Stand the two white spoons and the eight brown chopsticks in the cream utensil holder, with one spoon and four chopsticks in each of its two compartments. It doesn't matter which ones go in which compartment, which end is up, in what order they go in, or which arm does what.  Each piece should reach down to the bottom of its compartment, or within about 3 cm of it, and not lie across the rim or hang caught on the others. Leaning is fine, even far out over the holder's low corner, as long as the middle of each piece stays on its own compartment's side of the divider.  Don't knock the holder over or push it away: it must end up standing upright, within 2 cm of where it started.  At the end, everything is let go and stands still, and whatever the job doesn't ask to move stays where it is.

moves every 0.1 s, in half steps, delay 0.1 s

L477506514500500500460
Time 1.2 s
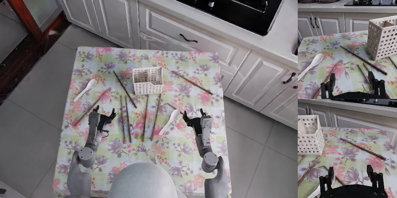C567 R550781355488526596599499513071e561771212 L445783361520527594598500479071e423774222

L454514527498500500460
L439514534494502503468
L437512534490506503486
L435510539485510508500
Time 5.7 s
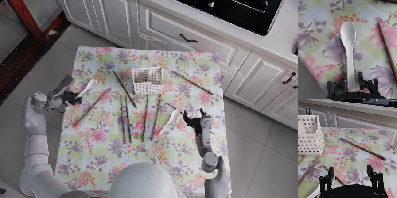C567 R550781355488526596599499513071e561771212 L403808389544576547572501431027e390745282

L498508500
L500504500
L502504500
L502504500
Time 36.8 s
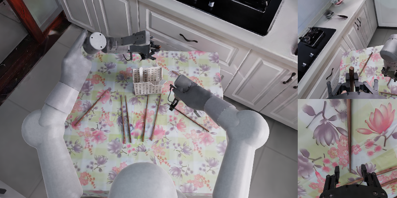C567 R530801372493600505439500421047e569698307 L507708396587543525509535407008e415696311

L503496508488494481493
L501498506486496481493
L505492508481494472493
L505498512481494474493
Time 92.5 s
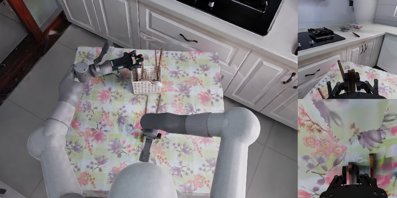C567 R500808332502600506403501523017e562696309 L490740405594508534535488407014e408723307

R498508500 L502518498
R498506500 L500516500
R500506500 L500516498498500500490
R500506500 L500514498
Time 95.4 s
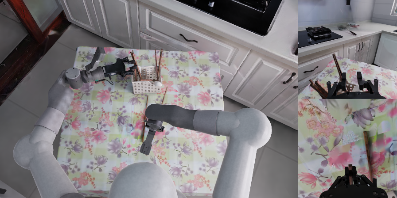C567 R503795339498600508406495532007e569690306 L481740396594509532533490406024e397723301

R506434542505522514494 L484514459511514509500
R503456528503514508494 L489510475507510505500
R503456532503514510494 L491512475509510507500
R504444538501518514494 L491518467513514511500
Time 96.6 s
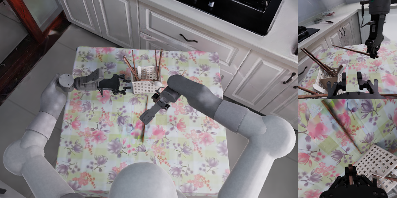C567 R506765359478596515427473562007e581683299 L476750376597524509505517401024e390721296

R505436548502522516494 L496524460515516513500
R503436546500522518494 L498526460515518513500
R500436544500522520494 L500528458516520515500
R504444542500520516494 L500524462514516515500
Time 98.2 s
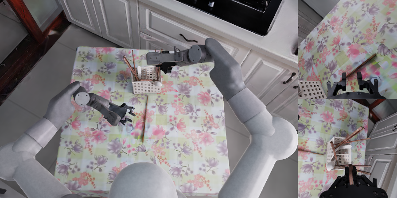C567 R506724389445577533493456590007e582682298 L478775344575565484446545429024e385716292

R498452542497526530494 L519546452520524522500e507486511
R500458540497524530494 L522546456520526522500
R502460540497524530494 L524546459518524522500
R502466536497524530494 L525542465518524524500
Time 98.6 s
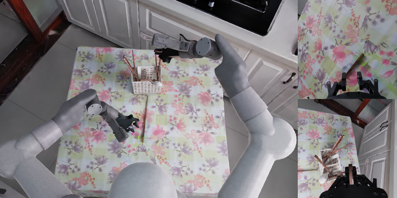C567 R505715398436564542519460590007e583685299 L481785335560578483427544447024e387714294

R501468534497524530494 L523538472520524524500
R502482518498512518494 L517520484511514513500
R501484514498512520494 L513516489509516513500
R500478522497518528494 L511526493516522521500
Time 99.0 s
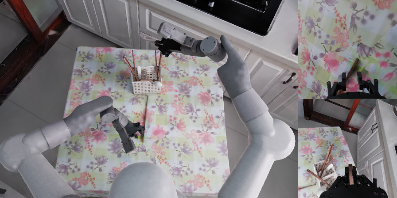C567 R505710403432553550537466586007e585689299 L485792330546588485415538463024e392714298

R504490516498512518494 L511516493511514513500
R501492512498512520494 L509512493511514513500
R501484514499516528494 L506516499518520520500
R505494508498510518494 L510510495512516515500
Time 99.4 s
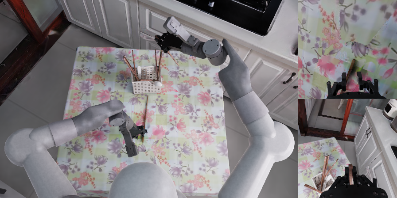C567 R505707407429542557552475582007e587693298 L486796329533594490408530477024e397713302

R503496506500510520494 L506508499512514515500
R501488512501516530494 L504512502516520521500
R503498506498510520494 L508506497509516513500
R500498504500510520494e510540495 L506504499512516515500e538468520
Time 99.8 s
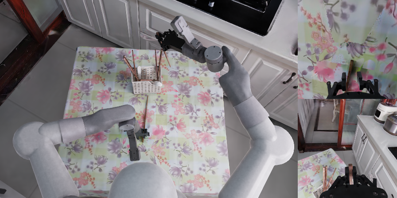C567 R505706409429530564562485577007e590700297 L488798328521598495403521491024e404711307

R501488508501516530494e511552493 L502508504516520523500e551460525
R503496506499514534494 L507506505518524522500
R503496508501512532494 L505508506516522521500
R503498508500510524494 L504508502510514515500
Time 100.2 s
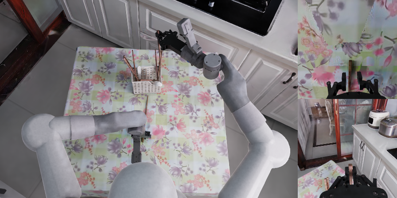C567 R505704411431515571571498570007e592708296 L488800329507600503400507507024e412705311

R500500504499506514494 L504506502507506507500e535468511
R502496502501502508494 L503502506e521470506
R500496500 L499498506
hold
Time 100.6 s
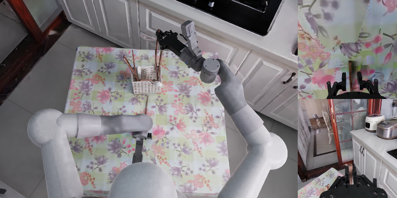C567 R506704412432508573574504567007e592712296 L489801329502600507401501512024e418702313

R502496500
R502496500
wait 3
R500524500 L500506502500500500495
R500548500 L500514500500500500495
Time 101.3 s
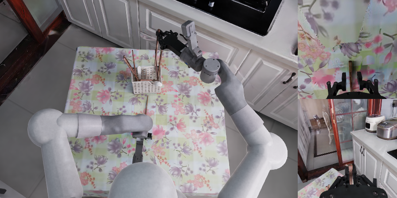C567 R506704412432507573574505568007e592712296 L489801329502600507401501512023e418702313

R500572500 L500518498
R500574498496500498494 L502518498e514492503
R500574498 L502516498e517488504
R500566500 L498512502
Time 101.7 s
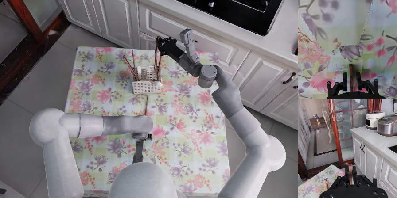C567 R506716412432508573574506567007e592717295 L489805329502600507401501512019e419702313

R500564500e494536497 L500512500
R498560498e492536497 L500512500
R496554498 L500512498
R496550498498500502494 L502510498
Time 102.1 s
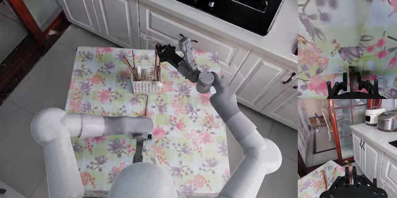C567 R506728412432508573574505567007e591723294 L489807329502600507401501512019e421702314

R496546498 L502508500
R498542498 L502508500e510494501
R498524498 L500506500e508492501
R498520498 L500504500
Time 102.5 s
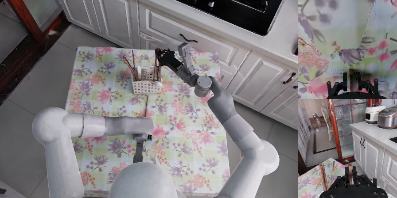C567 R506736412432508573574507567007e591726293 L489808329502600507401501512019e421702314

R496520500 L500504500
R496518500 L502504500
R496514498 L500506500
R498514498 L502506500
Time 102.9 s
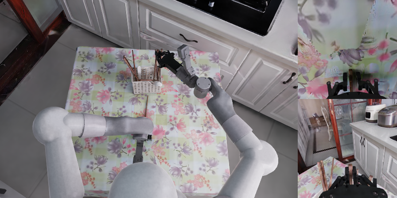C567 R506739412433508573574507567007e590727293 L489809329502600507401501512019e422702314

R498514498 L502504498
R498512498 L502506498
R496512498 L500508500
R496514498 L500506500
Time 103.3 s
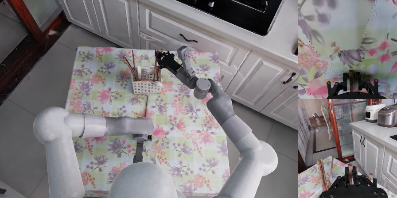C567 R506741411433508573574507567007e590728293 L489810329502600507401501512019e422702314

R496514498 L502504498
R498512498 L502504498
R496510498 L502506498
R496506500 L502506498
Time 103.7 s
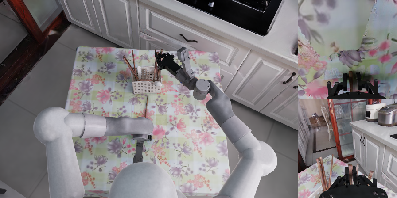C567 R506743411433508573574507567007e590729293 L489810329502600508401501512019e422702314

R498504500 L502506498
R498504500 L502506498
L500506498
R498504498 L500506498
L500506498
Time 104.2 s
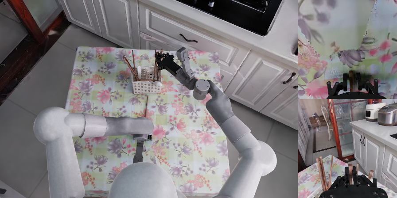C567 R506743411432508573574507567007e589729293 L489810329502600508401501512019e422702314

L500506498
L500506498
L500506498
R500500500500500500519 L500506498498500500482
R500500500500500500519 L500506498498500500482
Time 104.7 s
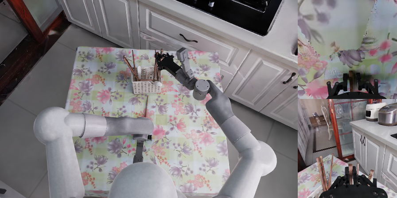C567 R505744411432508573574507567008e589729293 L489810329502600508401501512015e422702314

R500500500500500500515 L502502496498500500491
L502500496500500500495
L500502496500500500495
L500502496498500500495
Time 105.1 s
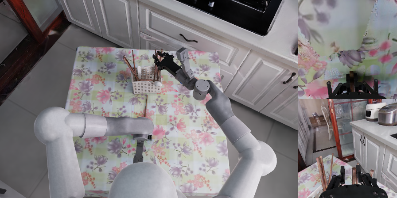C567 R505744411432508573574507567024e589729293 L489811329502600508401501511007e423703314

hold
R507490493 L503476492
R515480486 L505450485498498498495
R521478488 L509432489497494492495
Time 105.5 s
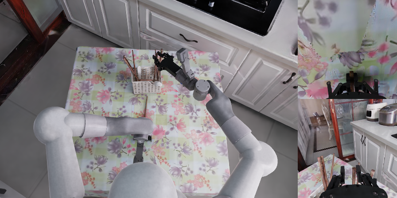C567 R506743410432509573573507568024e590728292 L489808327501600506401501511007e422701314

R517480490 L509428489497488490495
R515482490 L511426489497488490495
R510488495 L508456495497494494495
R514490495498500498500 L508456497497490492495
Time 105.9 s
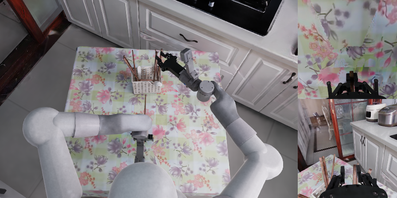C567 R509739408432509573573506568024e594727290 L491795325506600503400506505007e417695311

R517492490 L511440491493484491495e481464486
R521488490500498498500 L516426494493480487495e478458482
R513492493 L512448501497488490495
R513492493 L510448503497488490495
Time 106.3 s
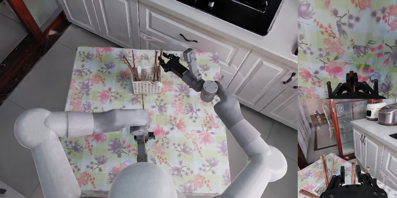C567 R512738406431510572573506568024e597726288 L493784322513599499401513493007e413689309

R515492488498500498500 L514436497493482489495
R521492486 L516426502493480487495
R515490492 L512450503495488490495e490470485
R513494493498498498500 L511448509497488490495e492468485
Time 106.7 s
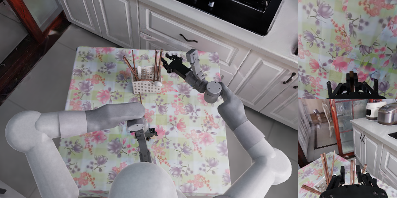C567 R514737403432512572573506568024e599724286 L496772321521598495404519481007e409686306

R515496488 L511436511495484488495
R521492488498498496500 L516426515495480486495
R515496490 L511448513497486492495
R515494492 L510448517495486490495
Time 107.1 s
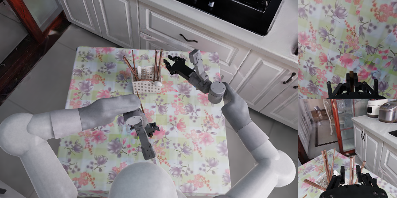C567 R517737401431515570572505570024e602723284 L498760323528596494408525470007e407681303

R517496488498498498500 L510438521493482489495e490476483
R521496486 L513428529495480486495e492470481
R515494492 L508450523497486490495
R513496491500498498500 L505452528497486490495
